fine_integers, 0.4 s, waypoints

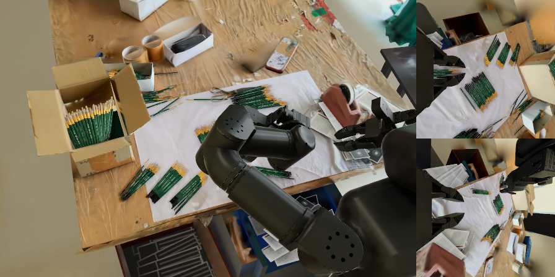R 370 -97 124, 44 63 -64, 82 -57 0, 31. L 433 201 97, 24 43 -87, 86 -50 -1, 13. Camera -194 543 1149, 56 -19 -81, -33 -94 0
37037,-9650,12370,-22476,-11780,-10534,3096,43343,20070,9745,-24349,-13962,-6418,1328

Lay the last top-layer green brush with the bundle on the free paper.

37029,-9661,12364,-22478,-11779,-10533,3195,43376,21458,12063,-24368,-14005,-6470,1329
